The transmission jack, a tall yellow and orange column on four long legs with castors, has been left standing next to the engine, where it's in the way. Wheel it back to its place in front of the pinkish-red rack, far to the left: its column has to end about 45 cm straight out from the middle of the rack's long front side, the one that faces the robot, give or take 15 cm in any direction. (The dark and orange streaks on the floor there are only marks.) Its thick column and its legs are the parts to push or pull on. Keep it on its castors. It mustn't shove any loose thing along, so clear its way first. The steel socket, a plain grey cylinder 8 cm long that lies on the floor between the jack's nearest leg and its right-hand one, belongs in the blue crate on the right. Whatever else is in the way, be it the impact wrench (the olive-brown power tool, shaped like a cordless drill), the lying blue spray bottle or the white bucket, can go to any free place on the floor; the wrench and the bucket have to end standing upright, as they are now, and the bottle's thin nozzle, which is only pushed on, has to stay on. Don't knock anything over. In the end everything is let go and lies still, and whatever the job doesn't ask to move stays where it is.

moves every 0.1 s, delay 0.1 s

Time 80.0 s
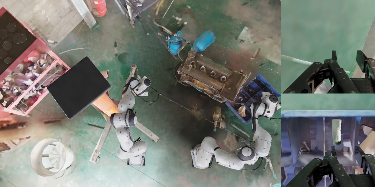C576 R710999349500600499422500437037e656999242 L425999409455589512410456494040e421999311

L495500500500499500500
L494500500
L492500500
L489500500
L486500501500498501500
L483500501
L480500501
L476500501499498501500
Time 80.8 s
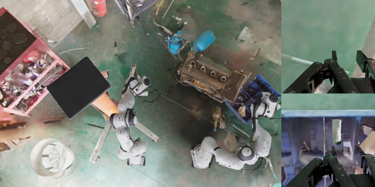C576 R710999349500600499422500437037e656999242 L425999409456589512410457492040e420999311

L475500501
L474500501499498501500
L474500501500498502500
L475500500500498502500
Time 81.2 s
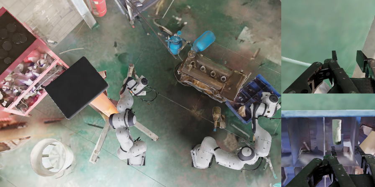C576 R710999349500600499422500437037e656999242 L419999410456589511410457490040e419999311

L475500500499498502500
L474500500499497501500
L472500500499497501500
L471500500499498501500
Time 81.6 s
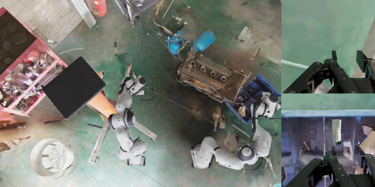C576 R710999349500600499422500437037e656999242 L414999411456589510410457488040e417999311

L471500499499498502500
L500500500500500500500
L500500500
hold
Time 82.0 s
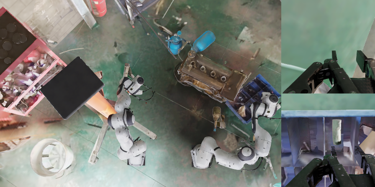C576 R710999349500600499422500437037e656999242 L412999411456589510410457488040e417999311

L498500498
hold
hold
hold
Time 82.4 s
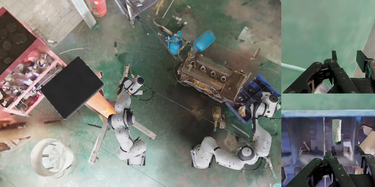C576 R710999349500600499422500437037e656999242 L412999410456589510410457488040e417999311

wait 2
L498500500500499501500
L496500500
L496500500
L495500501
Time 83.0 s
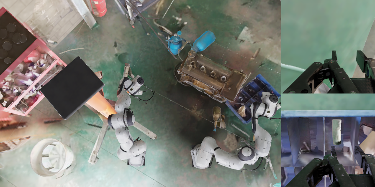C576 R710999349500600499422500437037e656999242 L411999410456589509411457487040e417999311

L494500501499499501500
L492500501
L489500501
L487500501499499501500
L484500501499498502500
L481500501
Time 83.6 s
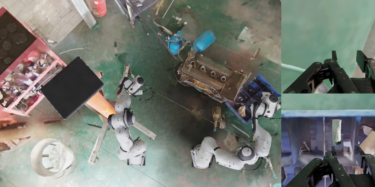C576 R710999349500600499422500437037e656999242 L411999410456589509411457486040e417999311

L478500501
L477500500499498502500
L476500500
L477500499
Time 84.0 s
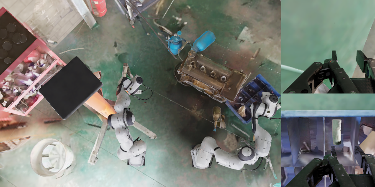C576 R710999349500600499422500437037e656999242 L407999411455589508411456485040e416999311

L478501499499498501500
L479501499
L479501499
L479501499499498501500
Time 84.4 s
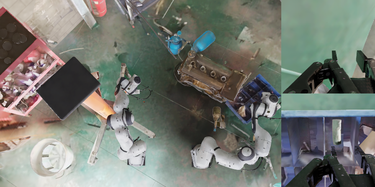C576 R710999349500600499422500437037e656999242 L402999411455589507412456484040e415999311

L479501498
L479501498
L479501498499498501500
L478501498
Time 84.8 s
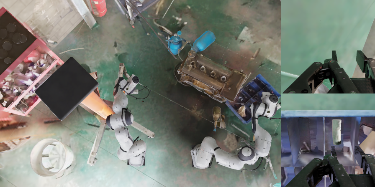C576 R710999349500600499422500437037e656999242 L399999411455589507412457482040e413999311

L478501498
L478501498499498502500
L478501498499498502500
L479501497
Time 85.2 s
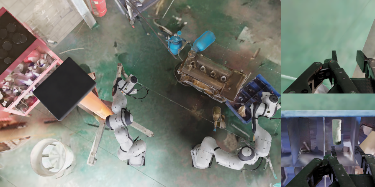C576 R710999349500600499422500437037e656999242 L394999411454589506412456480040e412999311

L479500497499498501500
L479500497
L478500497
L478501497499498501500
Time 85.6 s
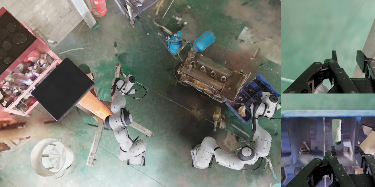C576 R710999349500600499422500437037e656999242 L391999411455589506412457479040e411999310

L478501497499497501500
L478501497498498501500
L479501497
L479500497499498501500
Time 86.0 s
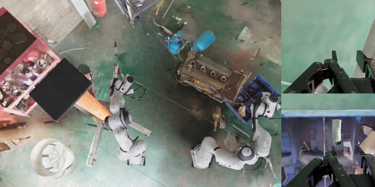C576 R710999349500600499422500437037e656999242 L386999410455589505413457478040e410999310

L479500497
L479501497499498501500
L479501497
L478501497499498501500
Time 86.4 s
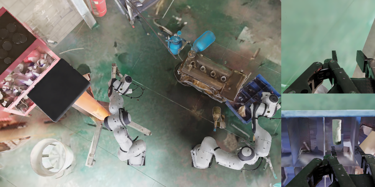C576 R710999349500600499422500437037e656999242 L383999410455589504413457476040e409999310

L478501497
L478501496499498501500
L479501496498498501500
L479501496498498501500
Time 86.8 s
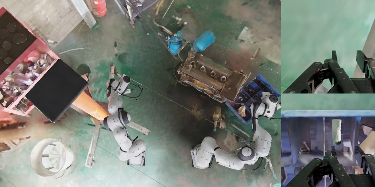C576 R710999349500600499422500437037e656999242 L378999410455589503413457475040e407999310

L479500496
L479500496499498501500
L480500496
L480501496
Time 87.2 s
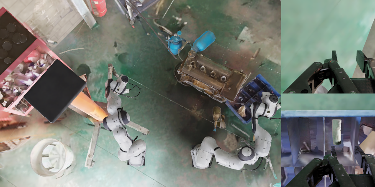C576 R710999349500600499422500437037e656999242 L374999410455589502414457473040e406999310

L482501496
L483501496499498501500
L483501497
L483501497
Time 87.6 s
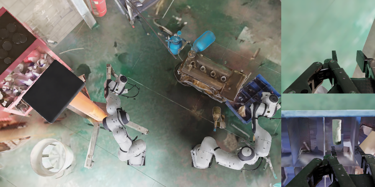C576 R710999349500600499422500437037e656999242 L372999409455589502414457472040e406999310

L485501497
L487501497
L489501497
L490501497
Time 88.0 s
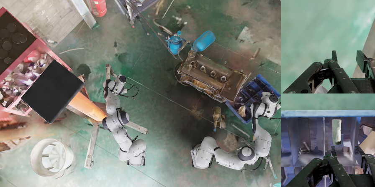C576 R710999349500600499422500437037e656999242 L371999409454589502414457472040e405999310

L490501497
L490501497
L490501497
L490501497
L489501497
L487501496
L485501496499499502500
L483501495
L481501495
L479501494498498501500
L478501494498498501500
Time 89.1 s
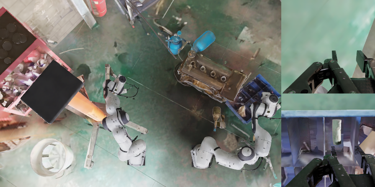C576 R710999349500600499422500437037e656999242 L368999409454589502415456472040e405999310

L478501494498499501500
L479501494498499502500
L480501494
L480500494499498501500
